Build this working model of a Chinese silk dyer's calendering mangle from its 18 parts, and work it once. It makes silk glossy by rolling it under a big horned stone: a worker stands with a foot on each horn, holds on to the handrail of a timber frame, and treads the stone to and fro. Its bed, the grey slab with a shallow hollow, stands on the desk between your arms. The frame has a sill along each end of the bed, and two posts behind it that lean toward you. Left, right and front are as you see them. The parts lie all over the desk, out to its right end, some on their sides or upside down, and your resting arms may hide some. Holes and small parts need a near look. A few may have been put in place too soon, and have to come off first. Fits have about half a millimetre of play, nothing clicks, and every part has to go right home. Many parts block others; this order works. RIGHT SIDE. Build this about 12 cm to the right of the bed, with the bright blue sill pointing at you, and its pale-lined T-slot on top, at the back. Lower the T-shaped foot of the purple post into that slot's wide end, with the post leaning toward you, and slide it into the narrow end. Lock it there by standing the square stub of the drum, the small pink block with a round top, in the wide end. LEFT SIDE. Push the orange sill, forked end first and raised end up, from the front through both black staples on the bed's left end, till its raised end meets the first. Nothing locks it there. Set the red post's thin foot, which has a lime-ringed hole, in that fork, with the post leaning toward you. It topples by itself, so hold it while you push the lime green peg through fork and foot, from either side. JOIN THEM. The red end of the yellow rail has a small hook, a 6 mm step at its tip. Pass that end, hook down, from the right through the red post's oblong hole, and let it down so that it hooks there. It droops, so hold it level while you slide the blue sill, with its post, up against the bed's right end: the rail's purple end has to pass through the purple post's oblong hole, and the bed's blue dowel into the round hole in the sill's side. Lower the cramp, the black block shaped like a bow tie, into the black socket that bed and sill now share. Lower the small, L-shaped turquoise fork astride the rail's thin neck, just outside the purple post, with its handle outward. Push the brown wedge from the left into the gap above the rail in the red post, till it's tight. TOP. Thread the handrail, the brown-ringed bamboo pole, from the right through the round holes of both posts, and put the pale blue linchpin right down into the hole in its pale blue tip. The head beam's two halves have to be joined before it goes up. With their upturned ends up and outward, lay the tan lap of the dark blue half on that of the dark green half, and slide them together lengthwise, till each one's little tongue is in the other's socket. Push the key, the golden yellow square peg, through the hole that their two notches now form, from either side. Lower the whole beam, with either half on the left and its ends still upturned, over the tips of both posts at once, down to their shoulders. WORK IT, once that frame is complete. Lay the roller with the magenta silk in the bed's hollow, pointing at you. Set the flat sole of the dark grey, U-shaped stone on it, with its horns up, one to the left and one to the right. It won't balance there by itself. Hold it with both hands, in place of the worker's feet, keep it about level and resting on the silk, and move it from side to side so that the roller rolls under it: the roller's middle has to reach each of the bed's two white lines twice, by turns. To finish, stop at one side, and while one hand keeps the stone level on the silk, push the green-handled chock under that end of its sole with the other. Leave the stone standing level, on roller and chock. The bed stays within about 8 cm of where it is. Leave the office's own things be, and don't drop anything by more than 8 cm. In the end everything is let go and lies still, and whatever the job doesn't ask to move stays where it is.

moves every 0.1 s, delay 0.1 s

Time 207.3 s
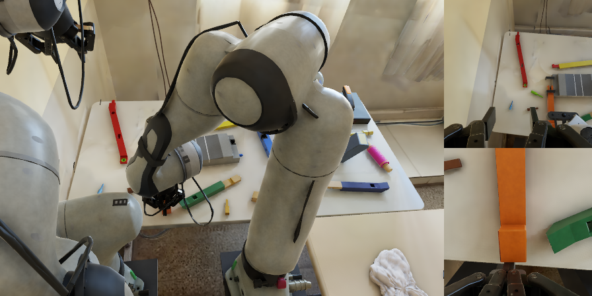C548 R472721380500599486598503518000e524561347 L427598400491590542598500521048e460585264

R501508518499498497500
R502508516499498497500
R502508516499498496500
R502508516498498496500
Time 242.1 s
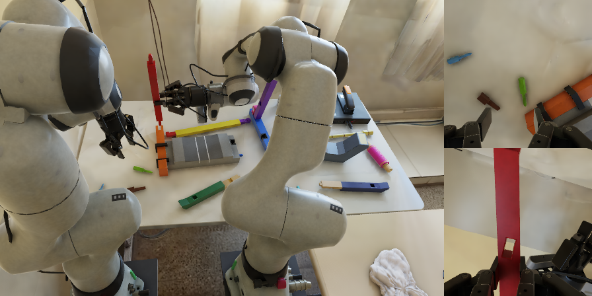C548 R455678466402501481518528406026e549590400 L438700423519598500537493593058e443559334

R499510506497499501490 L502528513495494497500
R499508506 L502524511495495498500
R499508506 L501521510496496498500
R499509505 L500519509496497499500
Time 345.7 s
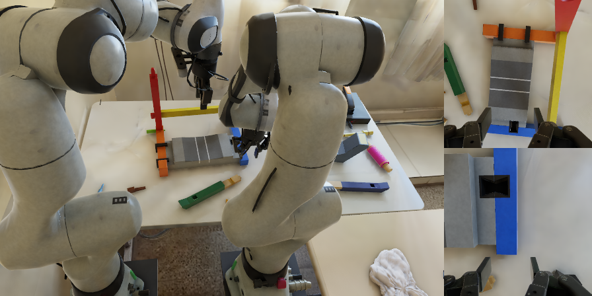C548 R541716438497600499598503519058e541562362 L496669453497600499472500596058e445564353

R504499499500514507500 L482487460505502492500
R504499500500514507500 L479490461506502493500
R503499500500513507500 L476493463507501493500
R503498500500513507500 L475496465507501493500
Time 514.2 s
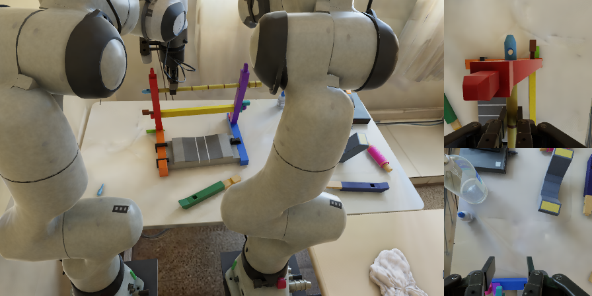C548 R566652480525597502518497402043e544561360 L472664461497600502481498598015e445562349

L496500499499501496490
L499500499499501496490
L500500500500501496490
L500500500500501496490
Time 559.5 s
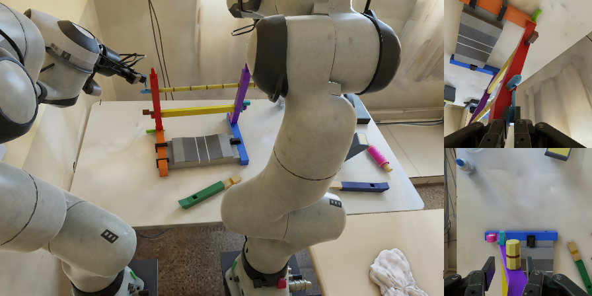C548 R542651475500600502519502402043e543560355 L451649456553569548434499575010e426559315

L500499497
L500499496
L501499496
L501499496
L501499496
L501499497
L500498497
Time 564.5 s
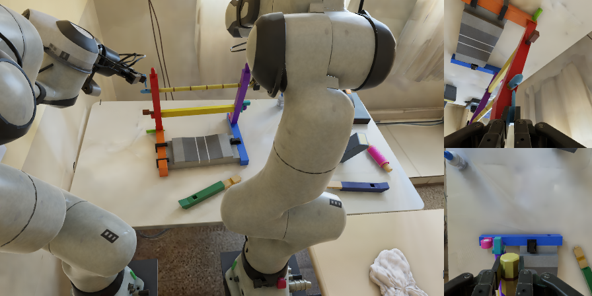C548 R542665475499600501519501402023e543561359 L451648455554569548434499575010e426559314

R500499500500499500478
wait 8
Le515497502
Le530495504
hold
hold
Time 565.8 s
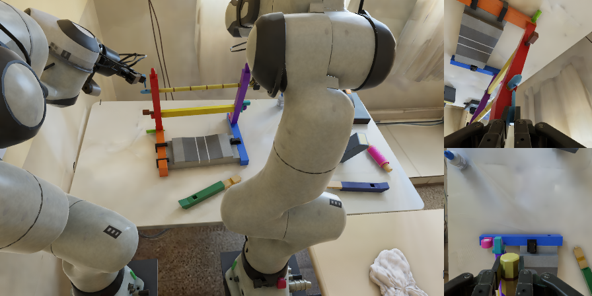C548 R542665475499600501520501402023e543561359 L450648455553570548434498575010e429559315

L501500502
L502498502
L502497501
L501497500
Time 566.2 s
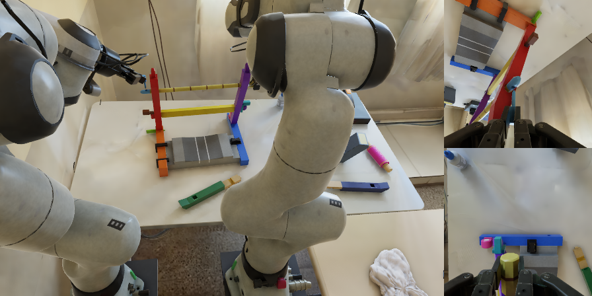C548 R542665475499600501520501402023e543561359 L450649455553570548434499575010e433558316

L500498499
hold
hold
hold
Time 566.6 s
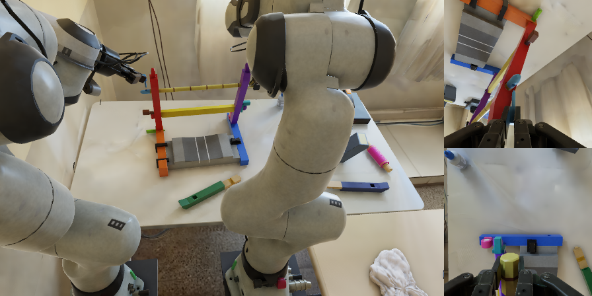C548 R542665475499600501520501402023e543561359 L451648456554569548434499575010e433558316

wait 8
L501503498499500501490
L501506498
L501506498
L500508498
L499510499
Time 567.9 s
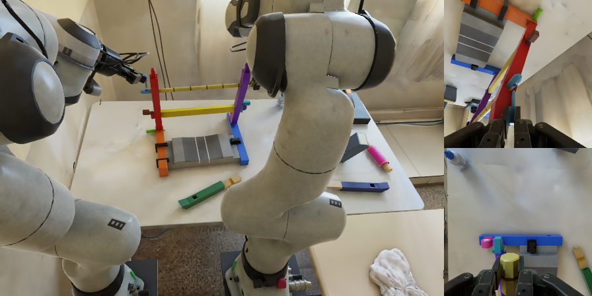C548 R542665475499600501520501402023e543561359 L451649455554569548435499576010e434558316

L499510499
L499509499
L498508500
L498507501
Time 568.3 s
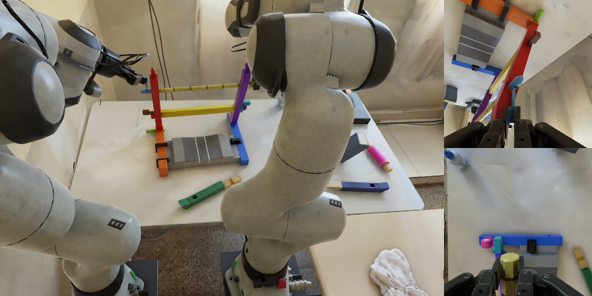C548 R542665475499600501520501402023e543561359 L451649455554569547435499576010e434558316

L498506501
L498506501
L498506501
L498505501
L499503501
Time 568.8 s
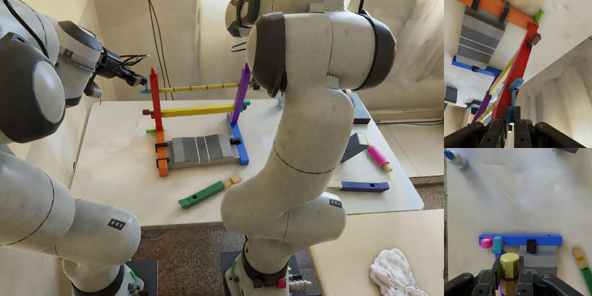C548 R542665475499600501520501402023e543561359 L451650455554570547434499576010e434558317

L500501501
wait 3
L501500501
L501501500
L501505500
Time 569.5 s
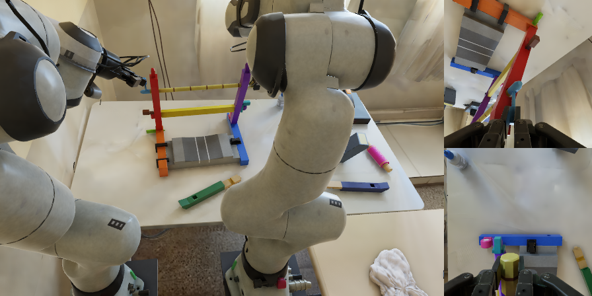C548 R542665475499600501520501402023e543561359 L451651455553570547434499575010e434558317

L501508500
L501508500
L501509500
L501510500
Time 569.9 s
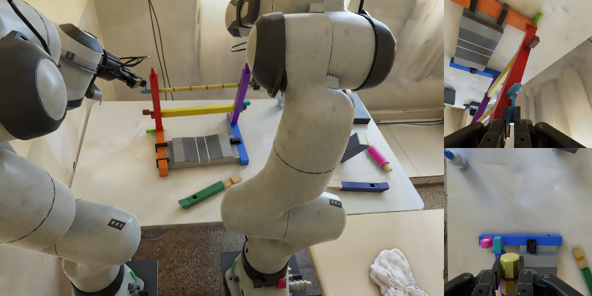C548 R542665475499600501520501402023e543561359 L451652455553570548434499575010e434558318

L501510500
L501511500
L501511500
L501510499
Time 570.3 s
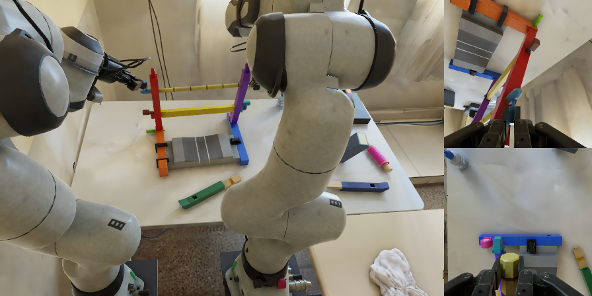C548 R542665475499600501520501402023e543561359 L451655455553570548434499575010e434558319

L501510499
L501511499
L501510499
L501508499
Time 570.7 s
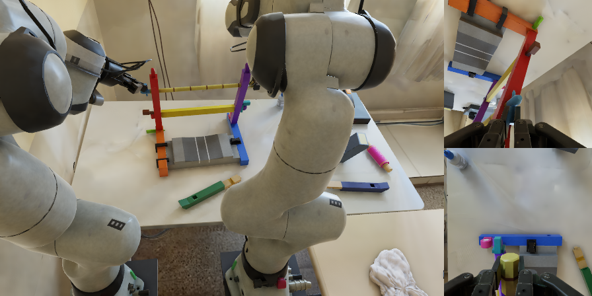C548 R542665475499600501520501402023e543561359 L451657455553570548434499575010e434558321

L500507499
L500507498
L500507498
L500507498
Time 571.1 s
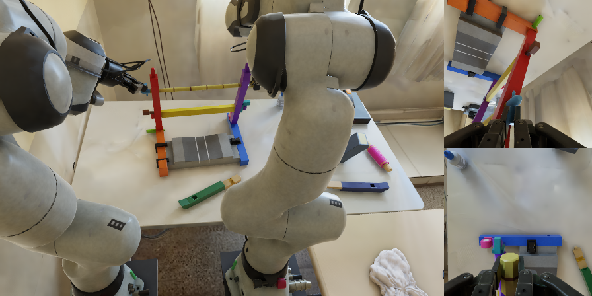C548 R542665475499600501520501402023e543561359 L451657455553569548434499575010e434558321

L500507498
L500500500500500500490
hold
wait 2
R500500500500500500521 L500500500500500500515
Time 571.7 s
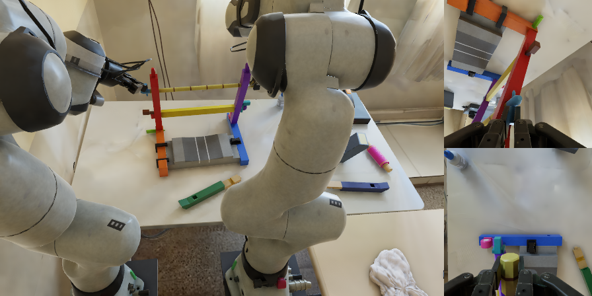C548 R542665475499600501520501402023e543561359 L451657455553569548434499575010e434558321

R500500500500500500521 L500500500500500500515
R500500500500500500521 L500500500500500500515
R500501500500500500512 L500500500500500500506
hold
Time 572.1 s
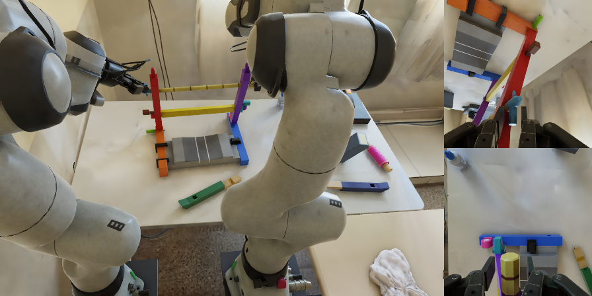C548 R542665475499600501520501402043e543561359 L451657456553569548434499575025e434558321

hold
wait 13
R500494500 L497492497
R500488500 L495484494
R503473498500497500500 L490472490
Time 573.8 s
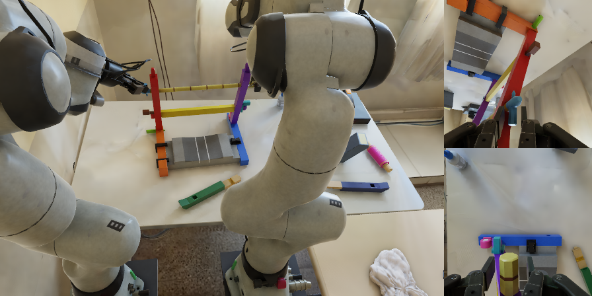C548 R542665475499600501520501402044e543561358 L451657456553569548434498575025e434558320

R506459496500494499500 L486460485
R514468490500487498527 L488464485
R523483485500481496527 L492473486
R528500482500478495526 L496486488
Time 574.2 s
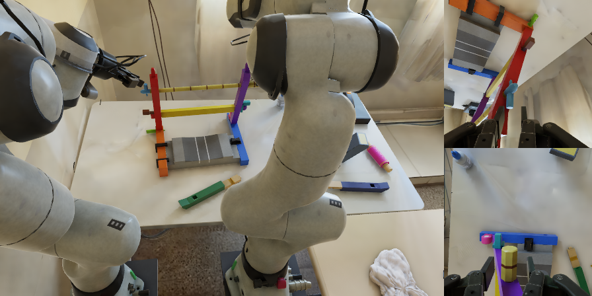C548 R543658474500600501528501404051e543560356 L448650455553569549434497575025e433558316

R531511481499477494513 L499495490
R529513482500479494500 L499500490
R526512485501481494500 L499500490497500499500
R524509487501483494500 L499499492
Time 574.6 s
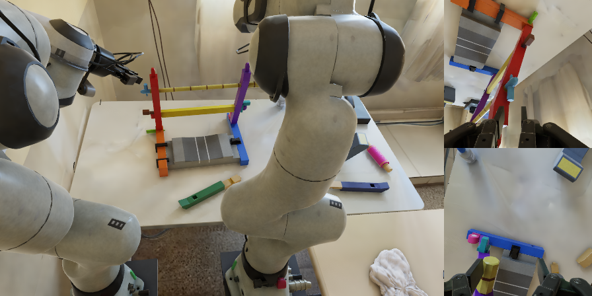C548 R549661470502600499548498412071e543560353 L447648454553569549434497575025e433559314

R523508486501484494500 L499497494
R525512483500483494500 L500497496
R528515480499483494500 L501497497
R533521475498479493500 L502499499
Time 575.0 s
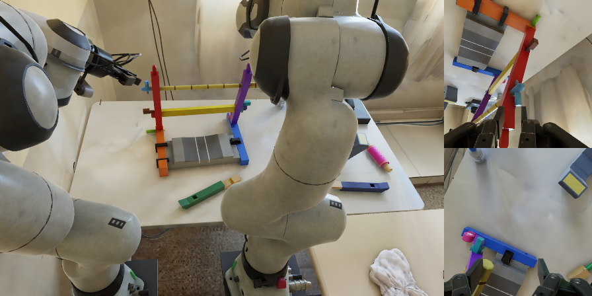C548 R553661469504600502561499421071e544559351 L447647452554569548434499575025e433559313

R538527471496476492500
R541533467495474491500
R542536466494474491500
R537528474496473492500 L499501502
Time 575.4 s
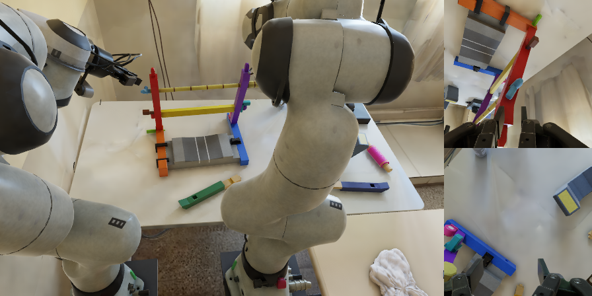C548 R561667462509600500578493438071e544559349 L447647452554569548434499575025e433559312

R534519479498472493500 L499501502
R532514481498472493500 L499501502
R532513481498472493500 L499501502
R532512480498472493500 L499501502
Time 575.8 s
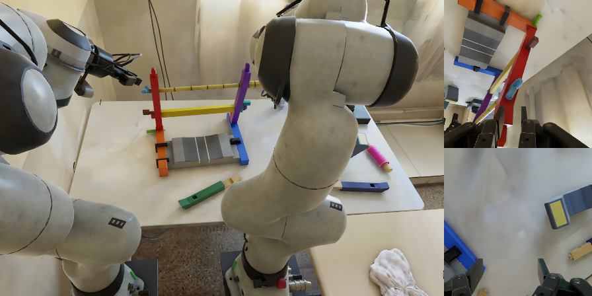C548 R570676456515599498591486462071e545559349 L447647452554569548434499575025e433559312

R532512480498472493500 L499501502
R532512480497472493500 L499501502
R532512480497472493500
R532512480496472493500
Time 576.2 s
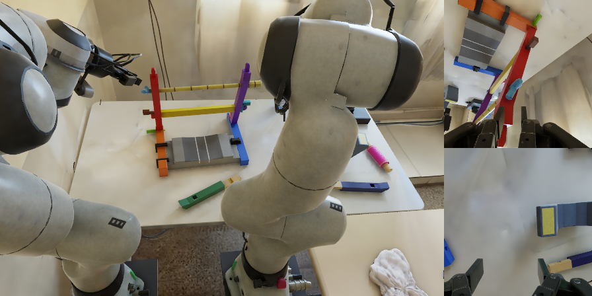C548 R579682450520598498597480489071e546559348 L447647452554569548434499575025e433559312

R531512480496472493500
R531513480495473494500
R530513481495473494500
R531513481495472494500
